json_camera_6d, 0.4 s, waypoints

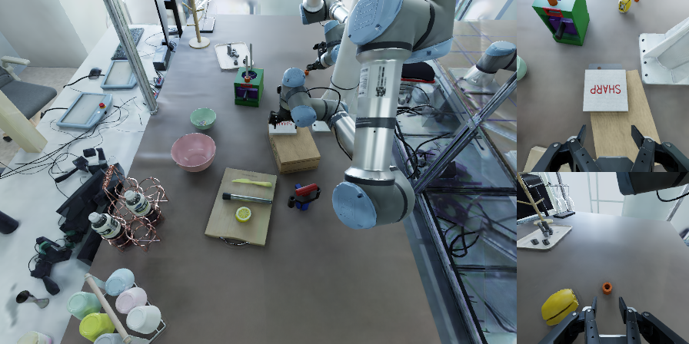R 324 -624 1601, -25 -12 96, 94 -28 21, 45. L 119 -198 1178, -1 39 92, 100 0 1, 88. Camera 1000, 1 -59 -81
{"right": {"position": [0.324, -0.624, 1.601], "rotation": [-0.246, -0.951, -0.186, 0.936, -0.283, 0.210], "gripper": 0.045}, "left": {"position": [0.119, -0.198, 1.178], "rotation": [-0.006, -0.920, 0.391, 1.000, -0.003, 0.007], "gripper": 0.088}}

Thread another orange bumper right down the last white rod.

{"right": {"position": [0.305, -0.635, 1.673], "rotation": [-0.246, -0.951, -0.185, 0.936, -0.283, 0.211], "gripper": 0.045}, "left": {"position": [0.119, -0.198, 1.178], "rotation": [-0.006, -0.920, 0.392, 1.000, -0.003, 0.007], "gripper": 0.088}}
